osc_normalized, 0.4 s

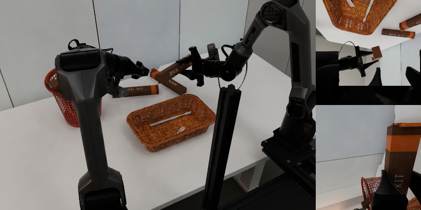R 409 -158 181, 87 34 -35, -34 -9 -94, 35. L 386 23 235, 20 -80 -56, 93 34 -14, 49. Camera -431 415 829, 67 -38 -63, -49 -87 0

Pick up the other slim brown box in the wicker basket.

[0.000, 0.000, 0.000, 0.000, 0.000, 0.000, 0.40, -0.025, -0.056, -0.007, -0.062, 0.102, 0.048, -0.01]
